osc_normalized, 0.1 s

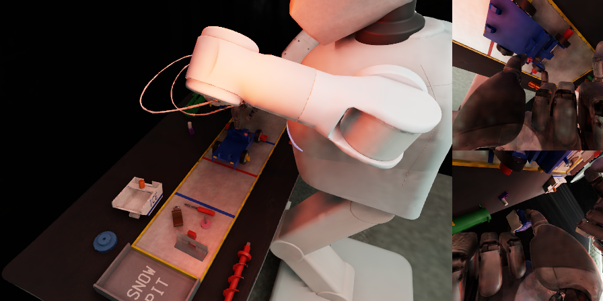R 452 -208 122, 38 65 -66, -87 48 -3, 34, tips -54 -71 198, -52 -116 199, -28 -77 96, -8 -81 90, 9 -89 81. L 348 -109 129, 24 -10 -96, -25 -97 4, 46, tips -57 65 197, -55 121 198, -29 79 95, -10 81 92, 9 87 82. Camera 94 682 765, 27 -68 -68, -93 -36 0

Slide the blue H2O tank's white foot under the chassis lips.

[0.000, 0.000, 0.000, 0.000, 0.000, 0.000, 1.00, 0.000, 0.000, 0.000, 0.000, 0.000, 0.000, 0.000, 0.000, 0.000, 0.000, 0.000, 0.000, 0.000, 0.000, 0.000, 0.000, 0.000, 0.000, 0.000, 0.000, 0.000, 0.00, 0.000, 0.000, 0.000, 0.000, 0.000, 0.000, 0.000, 0.000, 0.000, 0.000, 0.000, 0.000, 0.000, 0.000, 0.000]
